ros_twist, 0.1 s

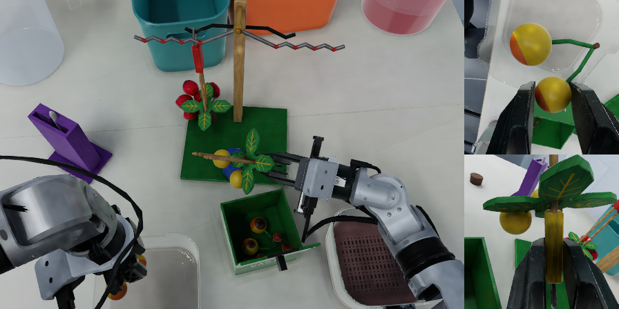R 338 -99 140, 40 91 -13, 82 -30 49, 12. L 205 83 147, -6 -12 -99, 93 36 -10, 27. Camera 80 -32 682, 45 -4 -89, -9 -100 0

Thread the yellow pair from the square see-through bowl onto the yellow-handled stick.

right_twist: {linear: {x: 0.000, y: 0.000, z: 0.000}, angular: {x: 0.00, y: 0.00, z: 0.00}}
right_gripper: {position: 0.000}
left_twist: {linear: {x: 0.012, y: 0.006, z: 0.041}, angular: {x: -0.31, y: 0.08, z: 0.63}}
left_gripper: {position: 0.025}
